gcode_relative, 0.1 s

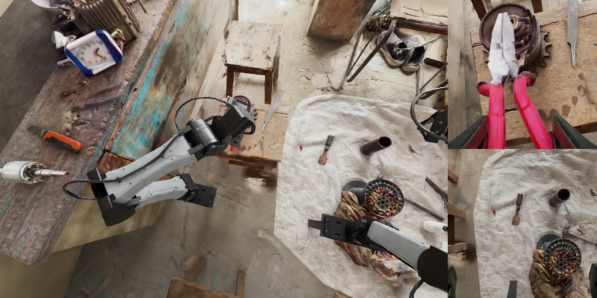R 276 -352 311, 49 -1 -87, 0 -100 2, 98. L 242 175 188, 61 -1 -79, -17 -98 -12, 47. Camera -16 73 786, 27 17 -95, 23 -97 -11

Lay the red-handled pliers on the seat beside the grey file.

T2 G91 G1 X1.2 Y-10.1 Z-10.4 A0.0 B-0.2 C-0.9 S2.5
